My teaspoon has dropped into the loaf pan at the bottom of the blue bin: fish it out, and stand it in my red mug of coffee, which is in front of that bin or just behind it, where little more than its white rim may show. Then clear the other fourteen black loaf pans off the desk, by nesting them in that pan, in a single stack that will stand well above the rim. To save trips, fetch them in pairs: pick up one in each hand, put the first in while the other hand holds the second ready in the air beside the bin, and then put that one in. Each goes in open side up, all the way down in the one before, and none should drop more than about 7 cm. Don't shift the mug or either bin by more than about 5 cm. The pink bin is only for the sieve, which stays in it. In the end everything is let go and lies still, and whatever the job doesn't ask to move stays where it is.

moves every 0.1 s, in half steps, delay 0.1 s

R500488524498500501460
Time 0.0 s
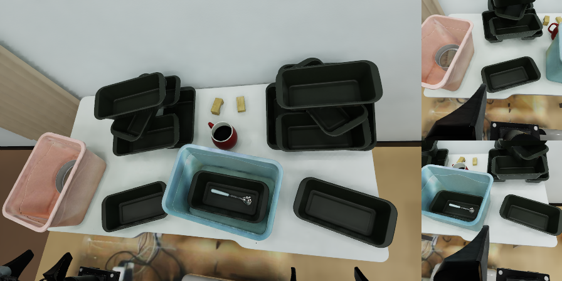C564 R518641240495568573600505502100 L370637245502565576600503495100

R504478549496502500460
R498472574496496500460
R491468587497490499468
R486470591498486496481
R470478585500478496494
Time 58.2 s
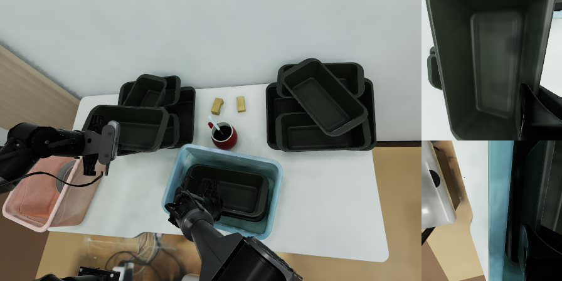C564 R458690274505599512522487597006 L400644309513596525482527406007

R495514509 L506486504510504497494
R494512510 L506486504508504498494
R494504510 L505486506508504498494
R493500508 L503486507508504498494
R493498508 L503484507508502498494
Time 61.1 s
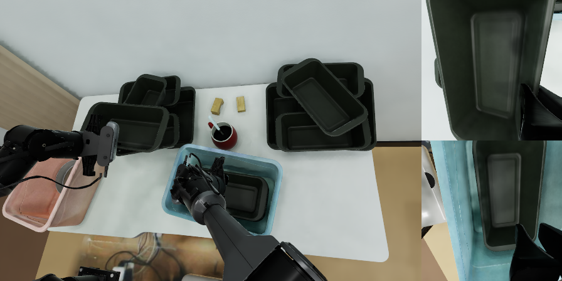C564 R464673286503599514526486596023 L401642310515595528480531407007

R558460543502518499500
R559468545502520499500
R561478548503522501500 L514506491
R564484551504524500500 L527510483
R564488551504524500500 L537516476
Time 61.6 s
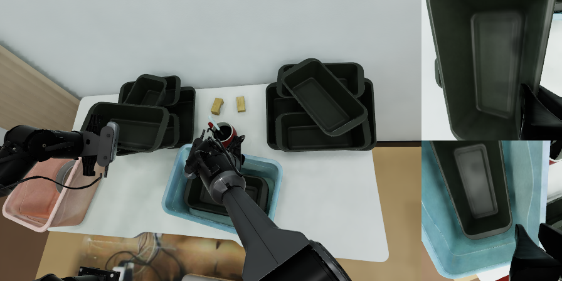C564 R477666299504598517541482590023 L402642309514595528479531407007

R564494554504524500500 L552524466
R564500556504526498500 L562528459
R565506553504526498500 L570530456
R565508553504526498500 L571530455
R565508553504526498500 L571530455501498497494
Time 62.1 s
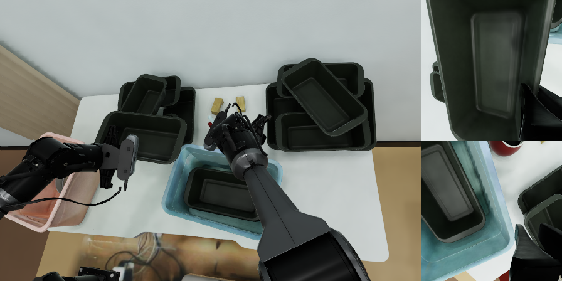C564 R490664311507597522556478580023 L415647301514595528479531407007

R563506557504526500500 L571530453
R563506557504526500500 L571532453
R563506558504528500500 L571536453
R563506557504528500500 L571538453
R564508554504528500500 L571540453
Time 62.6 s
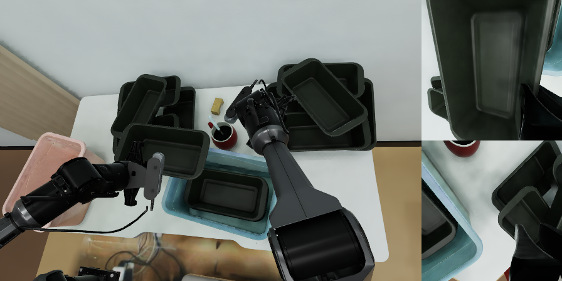C564 R502664324510596525568475568023 L428650292516594529479532408007

R565508553504528500500 L571540453
R563508552504526500500 L569538454
R562506550503526501500 L571536455
R561506548502526499500 L574536456
R558506547502526499500 L572536456
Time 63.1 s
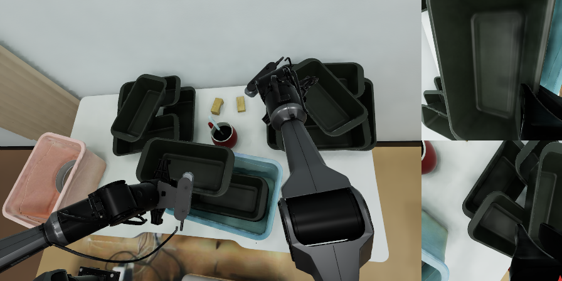C564 R516664338515594530581471552023 L443657282514595529479532407007

R539508526500518500500 L566548462497498499494
R519510507497510499500 L561560466493498499494
R505510493496504500500 L554568470491500500494
R501510493 L541578478488500503494
R498508492 L528584484484500503494
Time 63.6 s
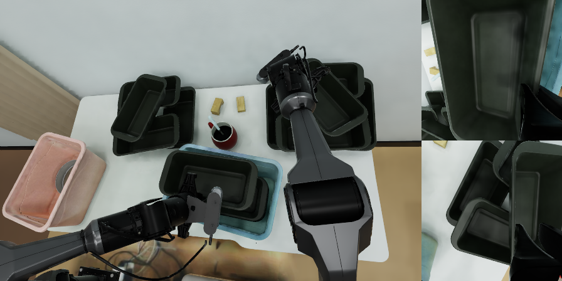C564 R521664343517594530584470545023 L454666276514595527479529407007

R498508492 L520584490482498504494
R499508494 L513564494486500502494
R500506496 L506554499487500502494
R499504498 L503548501489500501494
L503544501490498503494
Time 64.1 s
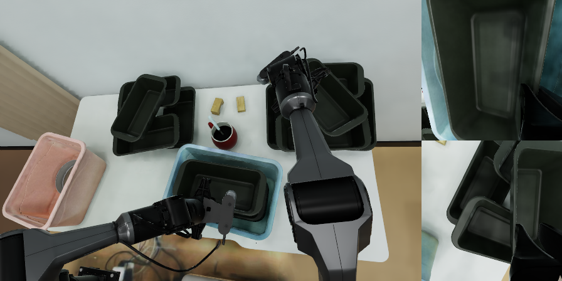C564 R521665342517594528584471545023 L457680275512598517478519404007

L500540500492498502494
L500534500492498502494
L502532499494500501494
L499530498494500501494
L499528498494500501494
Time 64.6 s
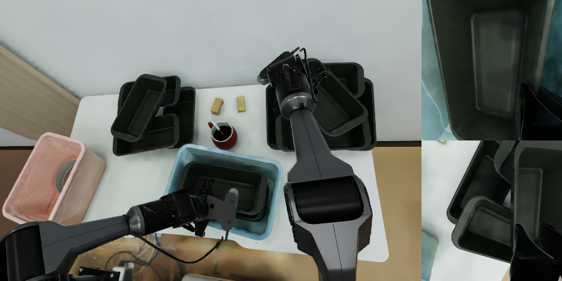C564 R521665342517594528584471545023 L458685275511598513478515404007

L499528498494498501494
L499526498495498503494
L499520498
L499514498
L496510497
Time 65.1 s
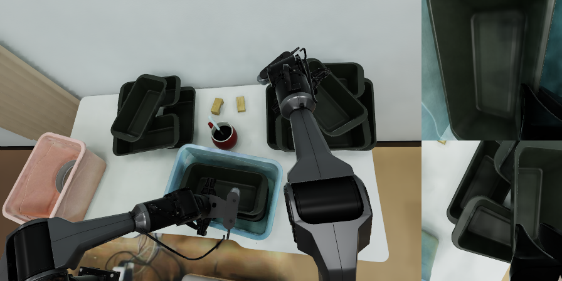C564 R521665342517594528584471545023 L458688276511599511478514403007

L496510497
L496510497
L496508497
L497504499
hold
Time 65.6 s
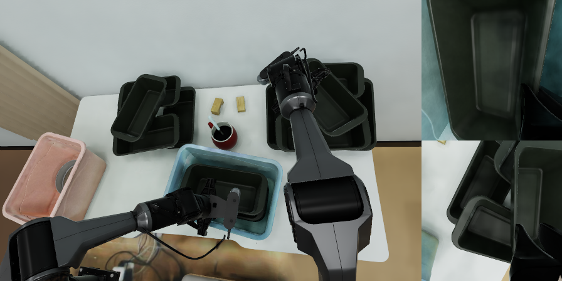C564 R521665342517594528584471545023 L458689275510599510479512403007

hold
L498498501500498500517
L498496501500498500517
L494482505502490499512
L490468511504484498500
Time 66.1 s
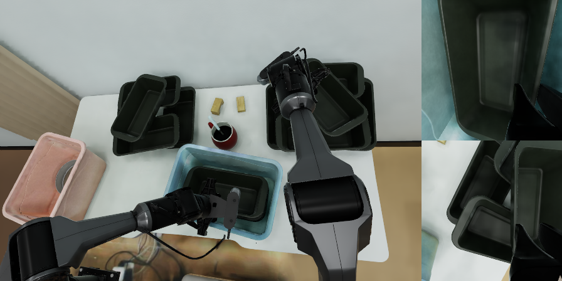C564 R521665342517594528584471545023 L458689275511599510479512403022

L479446526505472497500
L470428534506462499500
L459426544507456501500
L453428549506454504500
L448438558507454501500
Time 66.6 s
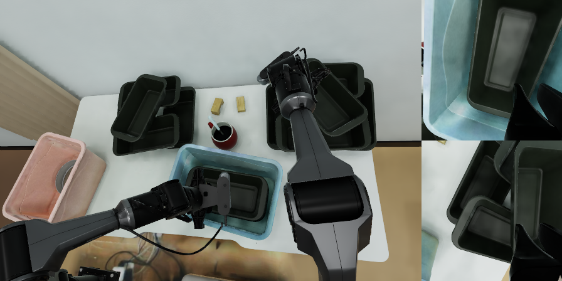C564 R521665342517594528584471545023 L455677281511598517502517401023

L446444564507454501500
L443456567507456501500
L442464570507458501500
L450476557505466502500
L450484557505470502500
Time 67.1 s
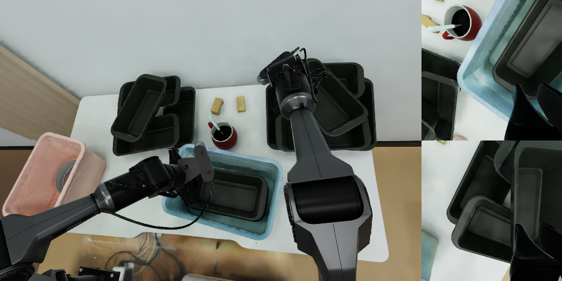C564 R521665342517594528584471545023 L445668295506597524532521408023

L448488563504470503500
L447490565505470502500
L442496570504470505500
L440502569504470505500
L440506569503470505500
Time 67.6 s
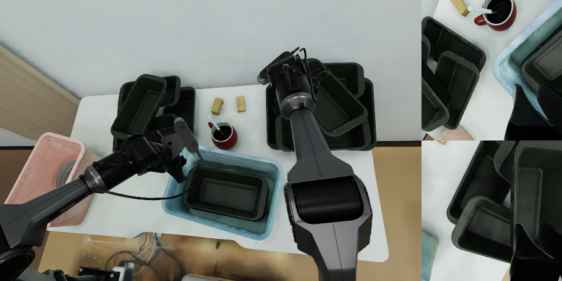C564 R521665342517594528584471545023 L436665309503595530550524417023

L442506568502468504500
L442504568504468503500
L441504566504468503500
L442504568504470503500
L442504568502470504500
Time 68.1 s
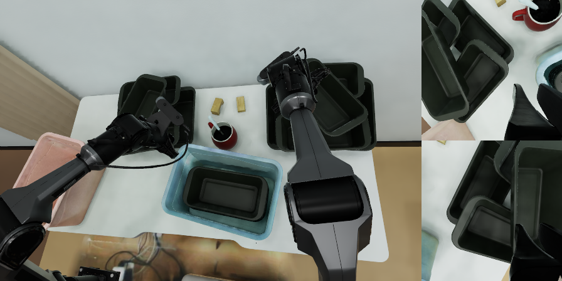C564 R521665342517594528584471545023 L426665324497594533567527431023

L441504566502470504500
L441504566502468504500
L442504563502468504500
L446504559501470502500
L457504540501478502500
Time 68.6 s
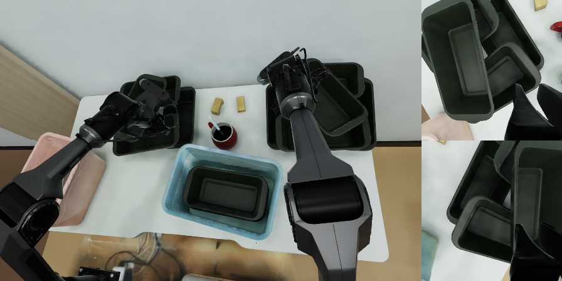C564 R521665342517594528584471545023 L415665339491593535580528447023

L465504533499482503500
L468506526499484503500
L472506525499486503500
L476506518499486503500
L476504516497488504500
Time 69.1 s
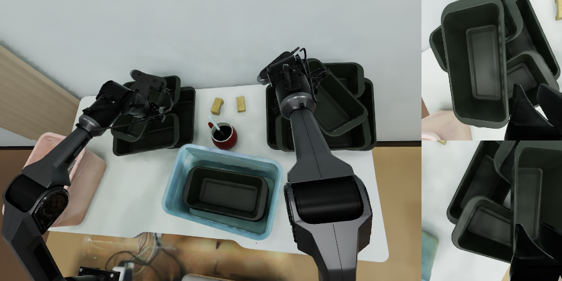C564 R521665342517594528584471545023 L409665348488592536586528458023

L479504512497490504500
L480504510497492504500
L482506509497492504500
L482506509497490504500
L485504505497492504500
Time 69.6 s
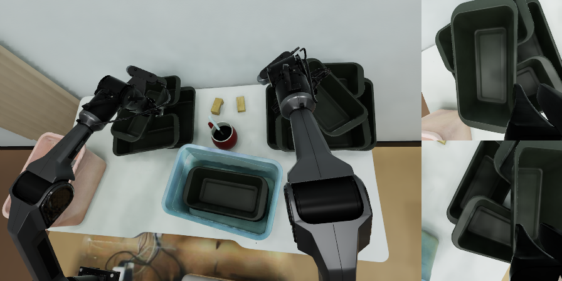C564 R521665342517594528584471545023 L407665351486592536588528461023

L487504502497494504500
L490504498497496504500
L491506495497496504500
L491506495
L491506495
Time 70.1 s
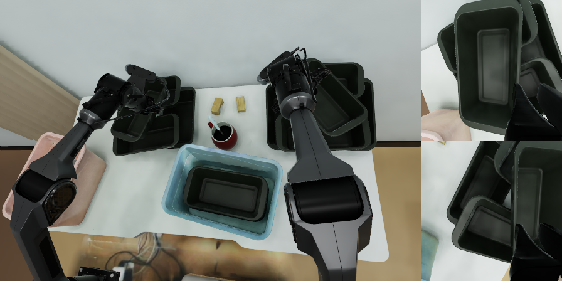C564 R521665342517594528584471545023 L406665352485592536589528463023

L491506495
L493504495
L496502497
hold
hold
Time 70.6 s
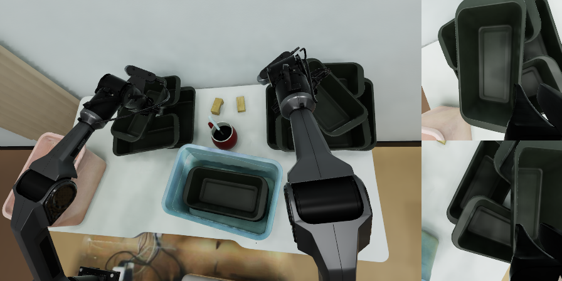C564 R521665342517594528584471545023 L405666351484592534589529464023

hold
hold
hold
R505524502500498500515 L497524504500502500515
R509546505500496500515 L495546507500502500515
R507546505500496500508 L495546507500502500507
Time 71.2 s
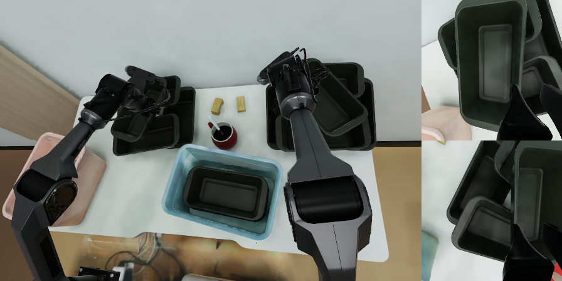C564 R521667342517594529584471545036 L405668352483592534588529464037

R510550506 L494548512
R511544508 L495542513
R509540509 L496536515
R511536508 L495532513
R510530506 L497526512
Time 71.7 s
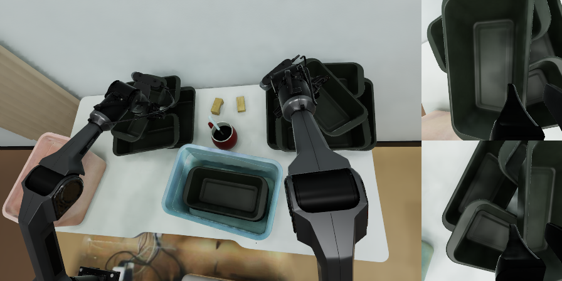C564 R522676344516595528584472546038 L404677353483593533588529463037

R510524506 L497520512
R510520506 L499516512
R510518506 L499514512
R510518506 L500514513
R510514506 L500512513
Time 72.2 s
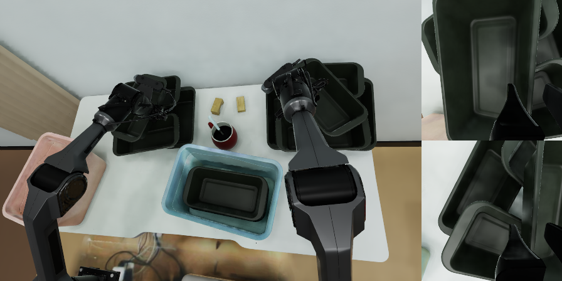C564 R523680344516595527584472547038 L403681354483593533588529463037

R507508505 L501506511
R507504505 L502500508
R506500504 L501498506
R506500504 L501498506
R507498505 L500498504
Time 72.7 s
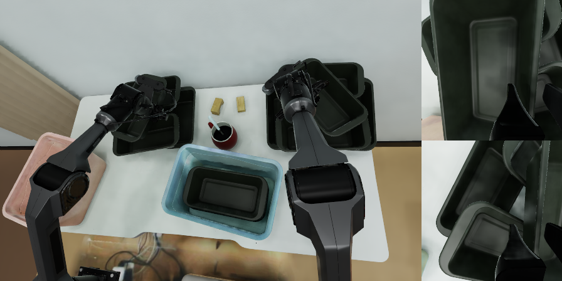C564 R523682344516595527584472547038 L403682355483593533588529463037

R506498504
R505500502
R503500501
hold
hold
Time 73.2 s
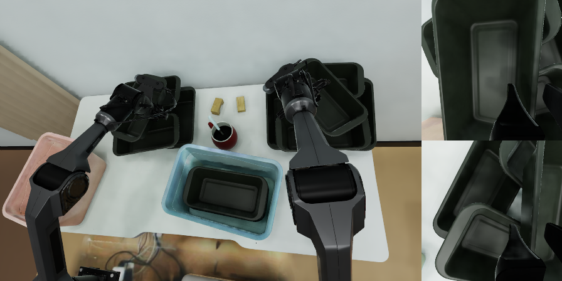C564 R523681345517594528584471547038 L403682355484593534588529463037

hold
hold
hold
hold
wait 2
R501498502500498500462 L501498502500502500462
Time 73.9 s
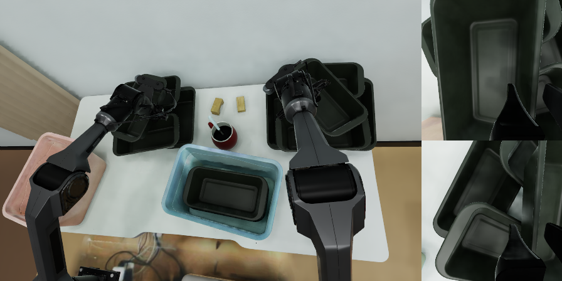C564 R524682345517595528584471547038 L403682355484593534588529463037

R501498502500498500462 L501498502500502500462
R500498500500498500478 L500498500500500500478
R498498501500498500494 L503498501502500499494
R498502501500498500494 L501498502502500499494
R498502501500498500494 L501498502500500500494
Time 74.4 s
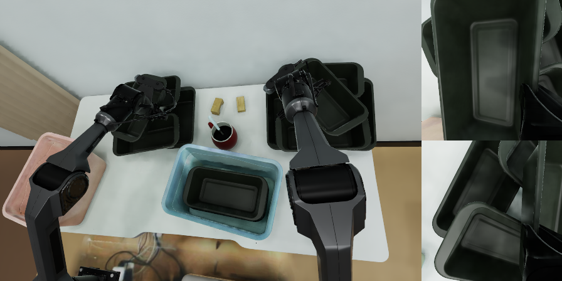C564 R524681345517594528584471547007 L403682355484593534588529463007

R490486483 L502492495500502500494
R482470467500494500494 L499486489
R473456449500492500495 L500478482500506500494
R466442443502490499495 L501468479502506499494
R460432448504488500495 L501462479504508500494
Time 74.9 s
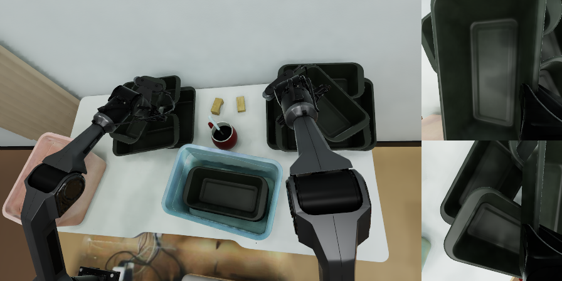C564 R522678336516595525582473550006 L402680352483593533587529461007

R454430451507486501495 L502458477504508500494
R453436449507484501495 L501456475504510500494
R450442446507484501495 L503456474504510500494
R445452446506482499495 L506458471504512500494
R440458444506480499495 L507460468503514501494
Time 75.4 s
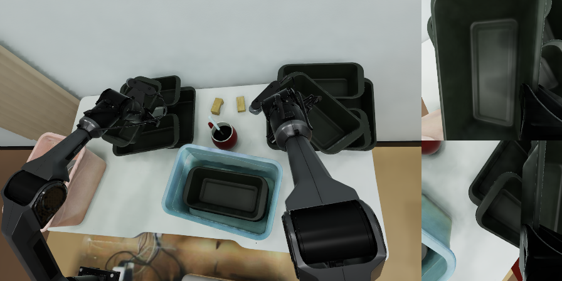C564 R514669325513595527577473557006 L400674347485593534586529458007

R441462446506480499495 L509462467503514501494
R439468447506478499495 L508464465502514499494
R436472449507478501495 L508466465504514498494
R434476450507476501495 L510468464504514498494
R434480450507476501495 L510472462504514498494
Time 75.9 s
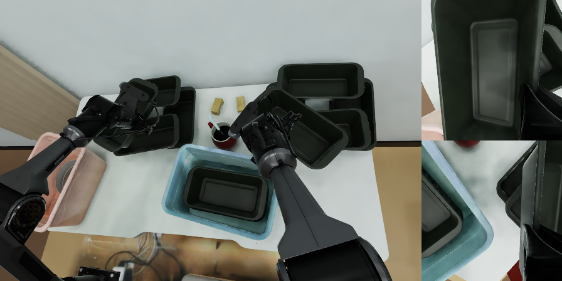C564 R500665311508595529566473570006 L399667339487593536582530451007

R432482451509476500495 L511474459502514499494
R432484451509476500495 L511476459502514499494
R432484451507476501495 L511478457502516499494
R432486451507476501495 L511480457504516498494
R432486451507478501495 L509480458504516498494
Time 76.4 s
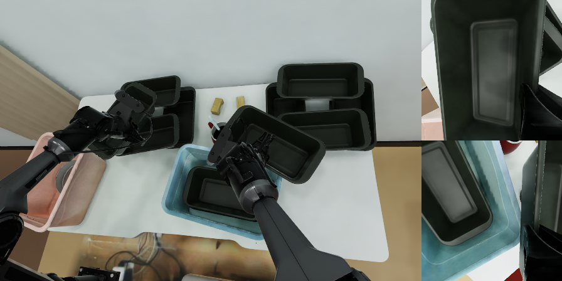C564 R488664300504595531554472579006 L399663330489593536577531445007

R431486449505478502495 L511484457504516498494
R431486449505478502495 L510486455504516498494
R431486449505476502495 L510488455504516498494
R433488448505476502495 L510490455502516499494
R433488448505476502495 L510492455501516497494
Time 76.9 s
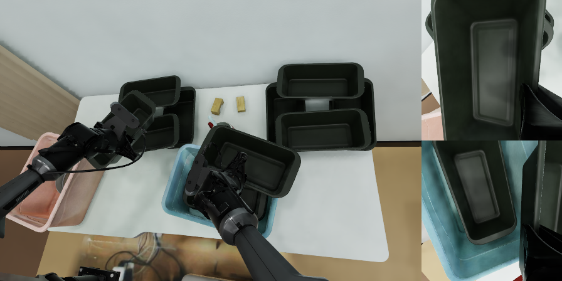C564 R473664287498595532538471588006 L398661320493592538571531437007

R433486448505478502495 L510494455501516497494
R434500450504478503495 L509496454504516498494
R436514451504478503495 L511496453504516498494
R443522456501480502495 L511498457504516498494
R461546474497488504495 L509496458502518499494
